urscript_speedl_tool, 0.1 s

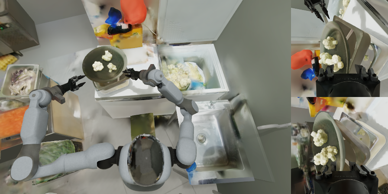R -145 911 558, -73 54 41, 45 84 -30, 34. L -424 889 491, 53 49 69, -29 87 -40, 60. Camera 1212, 1 93 37, 100 -1 0

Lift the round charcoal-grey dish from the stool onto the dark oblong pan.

speedl(in_tool([0.005, 0.007, -0.028, -0.03, 0.00, -0.06]), a=5) # right
rq_move(106) # right
speedl(in_tool([0.002, -0.005, -0.008, 0.00, 0.00, 0.00]), a=5) # left
rq_move(105) # left
